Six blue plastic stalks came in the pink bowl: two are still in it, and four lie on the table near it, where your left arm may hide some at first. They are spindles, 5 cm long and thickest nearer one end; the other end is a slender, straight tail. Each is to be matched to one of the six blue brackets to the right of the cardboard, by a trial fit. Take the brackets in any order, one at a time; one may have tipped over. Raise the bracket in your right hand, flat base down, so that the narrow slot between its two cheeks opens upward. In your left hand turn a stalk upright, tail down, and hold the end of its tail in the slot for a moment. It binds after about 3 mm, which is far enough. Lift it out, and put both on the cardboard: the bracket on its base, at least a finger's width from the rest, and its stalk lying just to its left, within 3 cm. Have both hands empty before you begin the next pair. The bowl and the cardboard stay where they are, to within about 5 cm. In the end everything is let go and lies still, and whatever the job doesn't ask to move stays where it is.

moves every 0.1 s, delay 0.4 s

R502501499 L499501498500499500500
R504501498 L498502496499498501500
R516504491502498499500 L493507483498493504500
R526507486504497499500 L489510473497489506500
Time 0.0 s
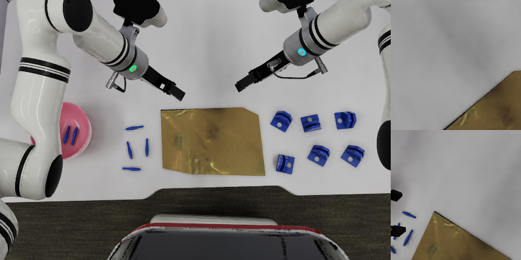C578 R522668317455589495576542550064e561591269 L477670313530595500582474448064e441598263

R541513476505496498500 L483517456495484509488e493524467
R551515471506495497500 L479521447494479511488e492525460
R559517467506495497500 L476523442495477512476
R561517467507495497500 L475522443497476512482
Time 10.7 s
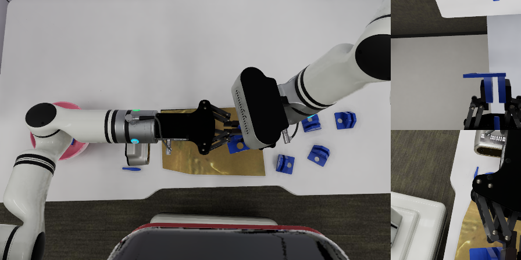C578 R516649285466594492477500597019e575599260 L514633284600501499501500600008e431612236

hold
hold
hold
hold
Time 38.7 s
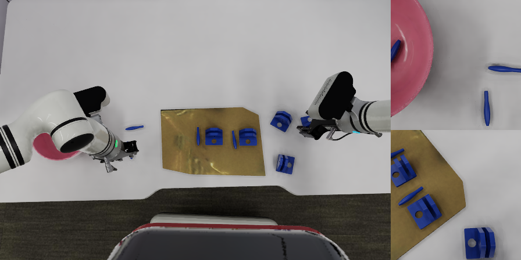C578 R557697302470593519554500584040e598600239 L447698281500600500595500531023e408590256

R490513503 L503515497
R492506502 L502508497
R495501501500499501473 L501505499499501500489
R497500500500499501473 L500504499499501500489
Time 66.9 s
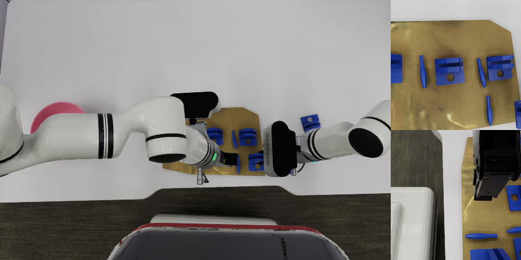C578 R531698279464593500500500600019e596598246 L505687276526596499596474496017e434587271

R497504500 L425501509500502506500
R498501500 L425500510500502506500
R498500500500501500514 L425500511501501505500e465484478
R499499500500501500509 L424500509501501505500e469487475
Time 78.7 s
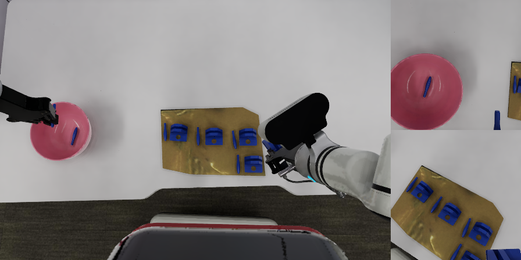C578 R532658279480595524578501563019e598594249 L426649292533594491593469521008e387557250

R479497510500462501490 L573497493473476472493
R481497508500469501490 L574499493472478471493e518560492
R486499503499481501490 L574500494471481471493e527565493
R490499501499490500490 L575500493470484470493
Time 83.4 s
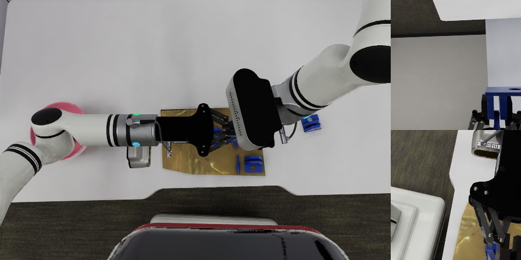C578 R516649285469595493478500597019e589577270 L514637284600500500500500600008e417605245

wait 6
L500499500
L500494500
L500488500
R501500500 L499489500499501500494
L498494500498501501494
R504504499 L496498500490502508494
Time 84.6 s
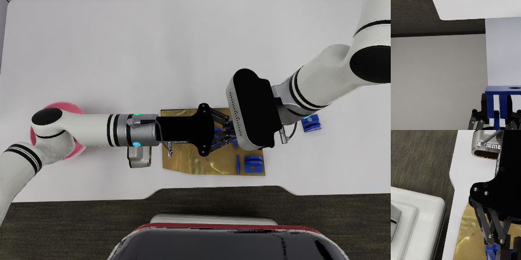C578 R516649285469595493478500597019e589577270 L514637284600500500500500600008e417604244

R507507499500501500490 L495500499483504514494
R513517496500503500490 L488505500474504524494
R517524494500504500490 L485508499465504532494
R520530491499505499490 L481522501465499538494
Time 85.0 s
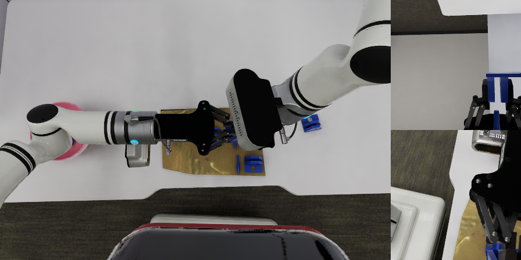C578 R516649285469595493478500597019e590578269 L514633283600501498502505600008e413602245

R520532491499506499490 L481534503468494542494
R518533490499506500490 L482552503473488543494
R515533489499506501490 L485561506478485543494e543464543
R510534489499506500490 L486568502484480542494e557475538
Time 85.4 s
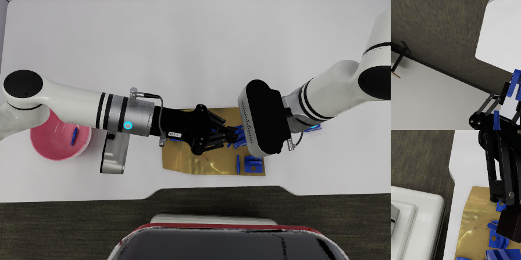C578 R521656283469595495481499598019e594581265 L510637281593533485495551586008e405586256

R506534489499506500490 L490570501489478542494
R501533490500505501490 L492569498497475540494
R500533489500505500490 L497569502504474538494
R499529490499505500490 L492575497508475534494e567553487
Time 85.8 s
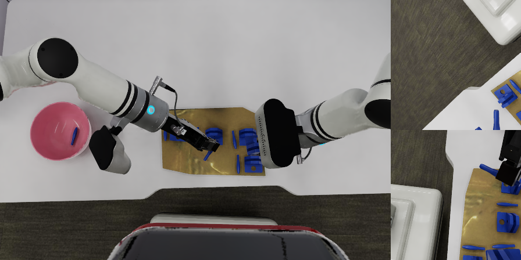C578 R528669280469595497489500599019e599587256 L501661280561576478440563550007e415568273

R497524492499504501490e494517483 L492578496512476531494e569563472
R498516495e495513487 L498562493509486520494e550556469
R498510494499502500490 L504540486503498508494
R499504497 L501522495
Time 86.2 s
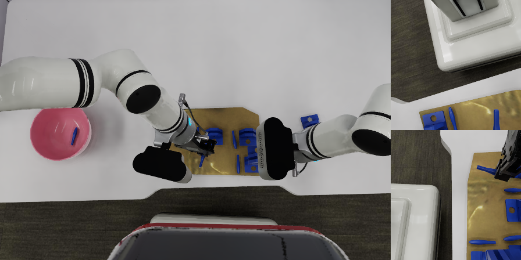C578 R529682277469595499497500600019e598594249 L496686280523597487405525518007e440569279

R500502498 L501514498
L502507499e496514491
L501504499e492513492
L496503498500500500514
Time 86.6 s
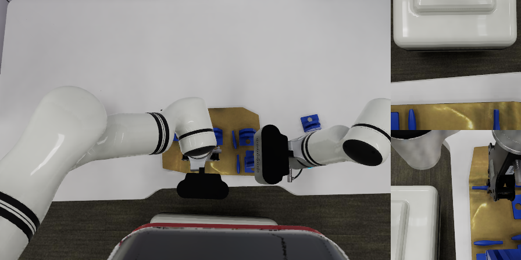C578 R528688275469595500500500600019e597598245 L494707280500600500400500501007e457587270

L498501499500500500510
L498500500500500500507
L499500502
hold
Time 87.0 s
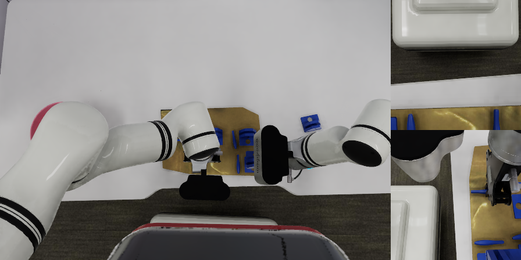C578 R528688275469595500501500600019e597598245 L495710279500600500400500501008e457592267

hold
hold
hold
L500496500
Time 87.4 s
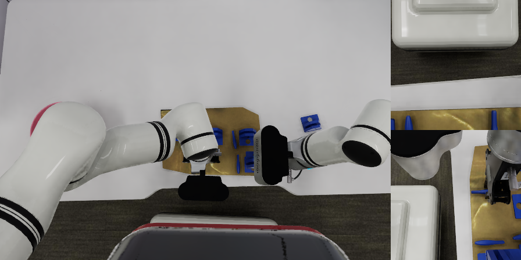C578 R528688275469595500500500600019e597598245 L494710279500600500400500501017e456592267

L500492500
R499500500 L498475501
L496460502e475486515
R488500500 L483450508e460482516
R478500500 L468449511501502500500
R461506500 L448462516501503500500
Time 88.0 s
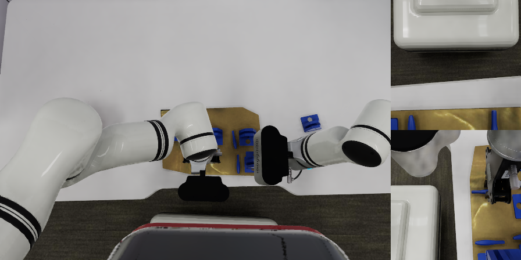C578 R528688275469595500500500600019e596599245 L495707278501600499400501501017e454590268

R452513500 L438475519502503499500
R455522499 L427490519502502499500e431491485
R464529500 L426497519501502499500e433496475
R482531499 L422501516501501500500
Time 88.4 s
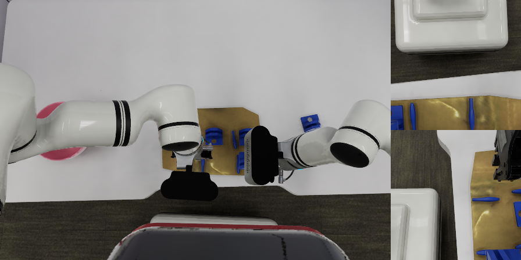C578 R523689275469595500501501600019e592600247 L488689280502600499400502504017e439583274

R490527499 L425500515501502498500
R497519500 L427499516501502498505
R498512500 L424500518502501499505
R497505500 L427500517502501498505e471495471
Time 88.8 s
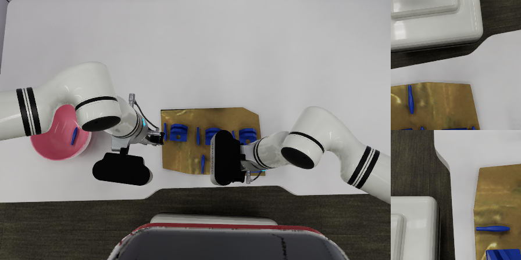C578 R509699275469595500501500600019e579605249 L462685288504600501401504512017e415577270

R498503500 L428500516501500498500e478501474
R498500500501500501514e502496507 L440501508500499499500
R499499500501500500509e503495508 L453501505499499499500
R501499502500500500507 L474500504
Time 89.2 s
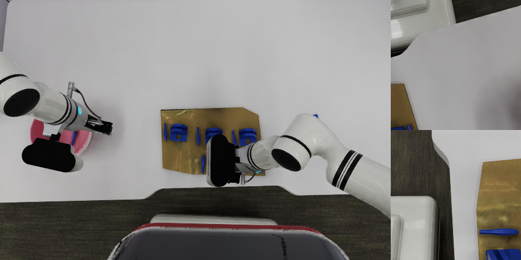C578 R508707275469595500501501600019e575607248 L434684295508600503402507520021e399572260

R501499504 L487501502
hold
hold
hold
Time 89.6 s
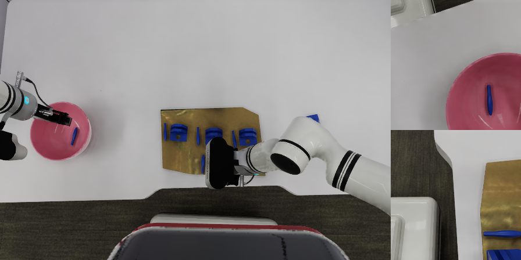C578 R507707274469595500501500600028e575606249 L411684300509599504403508522022e394572254

hold
hold
hold
hold
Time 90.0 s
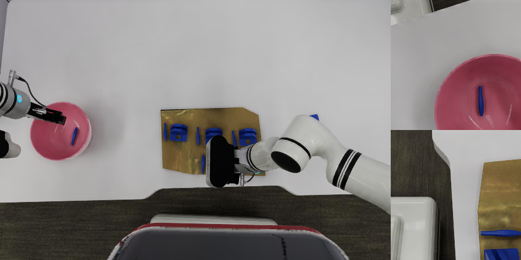C578 R508707274469595500501500600028e575606250 L409685300509599504403508521022e394572254

R500497500
R501495500
R504485501
R507477501500501499500
R512475505498510497500
R516477506495518495500
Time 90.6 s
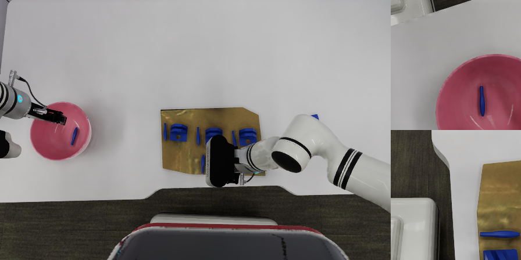C578 R507706274468595500501500600028e576606250 L409685300510599504403509521022e394572254

R521486510493529492500
R525495512491538490500
R526499512492544490500
R525500511493547490500
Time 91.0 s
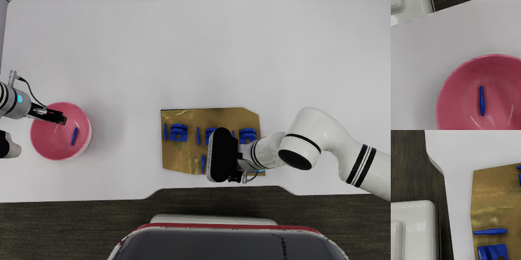C578 R510697275470595501512503599028e579604251 L410685300510599504403509521022e394572254

R526501511495548490504
R525502511496548489500e485502502
R525502511498548490505e486501504
R525500514501547490500
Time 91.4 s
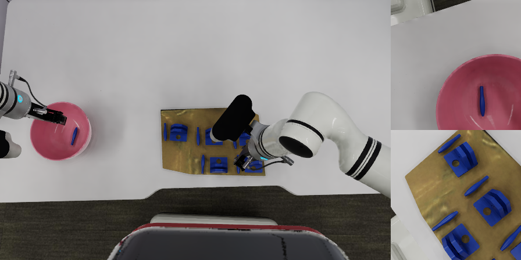C578 R520694281484599503566508574028e577605251 L410685300510599504403509521022e394572254

R526500513503547491500
R524500511505548491500
R525501511507548491505
R524501511508547491505e485497507
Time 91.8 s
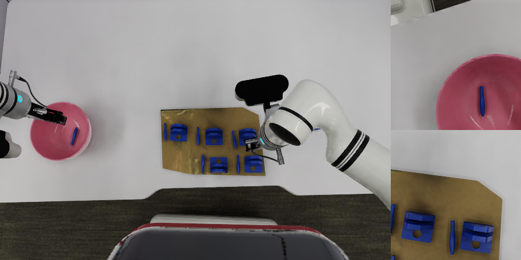C578 R532695287501600504600498510032e572606251 L410685300510599504403509521022e394572254

R524500512511545492505e488495509
R524499515513544492500
R520500511511536493500
R514500507509527494500
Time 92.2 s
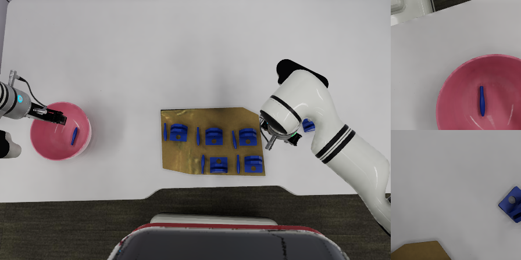C578 R543695293518598506579489440036e565607251 L410685300510599504403509521022e394572254

R506500504506516497500
R503500502503507499500e503495508
Re505495507
R503499502
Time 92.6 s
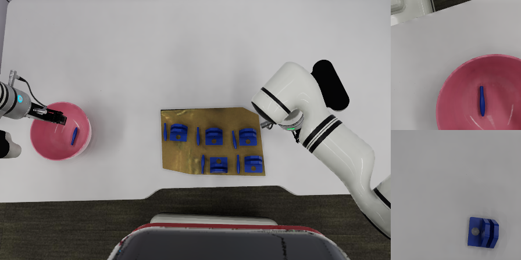C578 R553694298532594507530497405039e561606253 L410685300510599504403509521022e394572254

R501500501
hold
hold
hold
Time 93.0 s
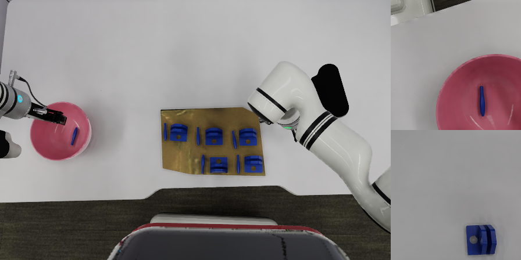C578 R554695299535593507520500402039e560604255 L410685300510599504403509521022e394572254

R502501500 L500502499
R504502500 L501504497
R512508502 L502515493
R519513503e511497505 L503525490
R521520502e508496505 L503535489
R519524504 L503541493
R513523503 L503538495
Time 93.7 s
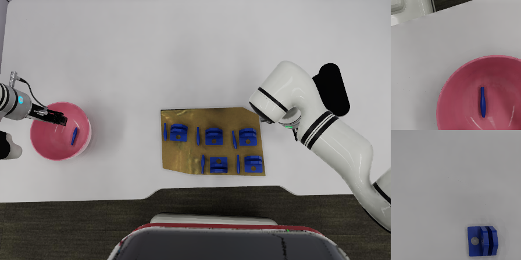C578 R555695299535594508520501402039e561604255 L410686299510599504403509521022e394574253

R507520501 L505533497
R502513500 L505520500
R500507500 L505510501
R498503500499499500473 L503503503
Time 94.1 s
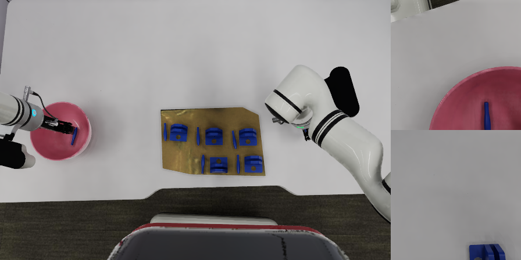C578 R563703301535593507519500402039e563603256 L409699296509599504403508522022e398582253

R498501499499499500473 L501500503
R498500500500500500470e503497504 L502501503500499500489
R499500499500500500482e504497504 L501502502500499500489
R500500499500501501482 L501501501500500500481
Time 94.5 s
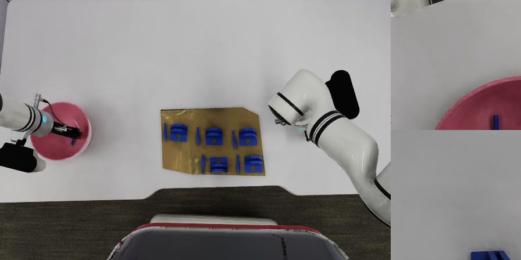C578 R565708301535593507520500402035e560603257 L410707295510599503403509521022e404588254

R500500500500500500482 L501500501501500500487
R502500499 L501500502501500500494
L499500501500500500494
L498500500500501500494
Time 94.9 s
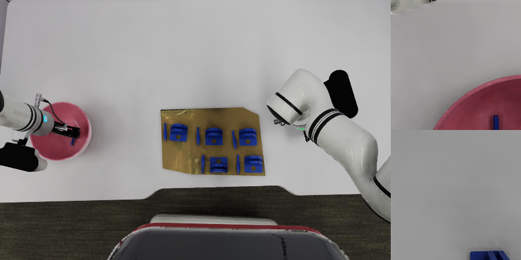C578 R564708301535593507520500402019e560602258 L410708296510599503402509520010e405589254

hold
L502499501
L499500501
hold
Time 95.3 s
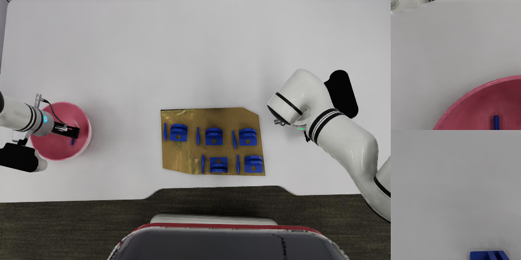C578 R564708301535593507520500402019e560602258 L410708296510599503402509520008e405589254

hold
hold
hold
hold
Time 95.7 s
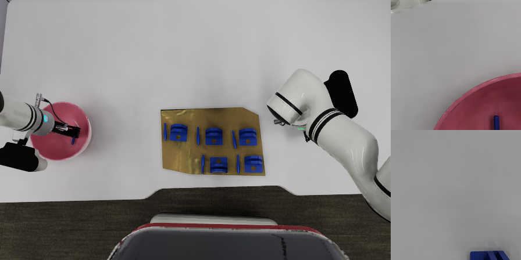C578 R564708301535593507520500402019e560602258 L411707296510599504403509520008e405589254

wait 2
R501499500 L500497500
R501497500 L500494500
R501490499 L498481499
R502484498 L495470498
R500475498500495500490 L493451499
R499469497500490500490 L492439499
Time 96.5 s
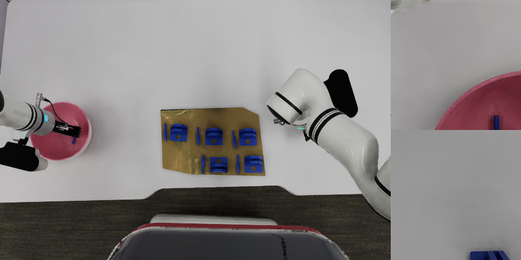C578 R564708301535593507520500402019e561602258 L412707297511599504403510521008e404588254

R493465496500479500490e534496498 L496432499500503500494
R490464495500470499490e534493499 L501429500500505497494
R484464493500461500490 L519427499500510490494e484465488
R482463493500456499490 L530427496499515485494e489474489
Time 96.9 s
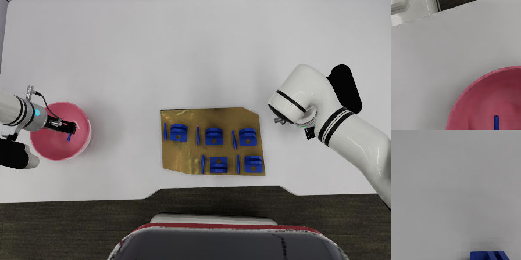C578 R562700301534594509526500403019e568602258 L413692296512599503403511520008e395578252

R480463492500454500490 L543433489499518479494
R479462494501453500490 L551435489501520476494
R480463493501453500490e532476502 L555448491504520474494
R479462494501453500490e530472503 L556461492506520473494
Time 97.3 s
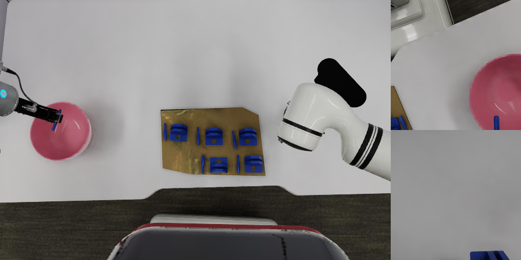C578 R555685299526594524569500427019e581599257 L420663296523597502408521532008e388562249

R479463493501454500490 L558479491509518472494
R479462494501454500490 L560491491511516471494
R478463495501454500490 L560499489513514471494
R478464496501454500490 L562499491515512471494
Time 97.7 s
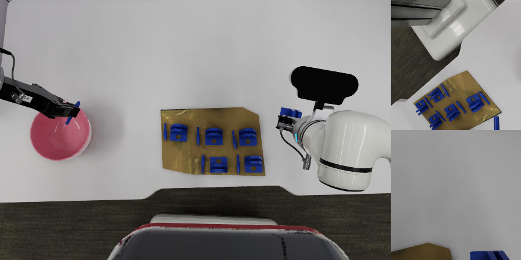C578 R544670295504594535599500489019e593589259 L441639293554584494434547559008e387560247

R478471495501454500490e511460505 L562500491517509471494
R478478496501455501490e503470506 L562500491519508471494
R477489492499456501490 L562502491521505471494
R476493494499456501490 L563501492522503471494e549553491
